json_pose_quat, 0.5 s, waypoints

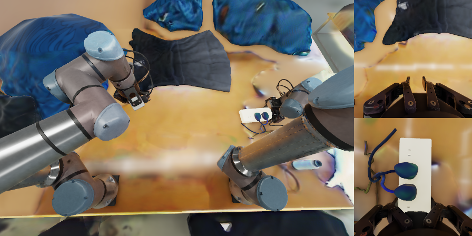R 407 -595 8, 0 0 -100, 100 8 0, 88. L 369 162 234, 2 -1 -100, 2 -100 1, 39. Camera 77 -8 764, 38 -2 -92, -2 -100 1
{"right": {"position": [0.407, -0.595, 0.008], "rotation": [0.001, 0.679, 0.734, 0.001], "gripper": 0.088}, "left": {"position": [0.369, 0.162, 0.234], "rotation": [0.004, 1.000, 0.009, 0.009], "gripper": 0.039}}

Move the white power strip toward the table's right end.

{"right": {"position": [0.407, -0.594, 0.085]}}
